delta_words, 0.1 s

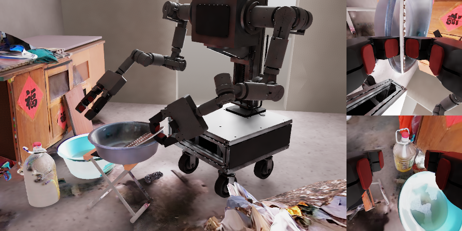R -496 610 1716, -63 65 -43, -59 -3 80, 106. L -94 615 1435, -68 54 50, -47 -84 27, 2. Base. Camera 1071, 0 34 94, 100 0 0

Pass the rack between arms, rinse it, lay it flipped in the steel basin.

R right 0 L right 0 tipaway 0 close 2 B500500500
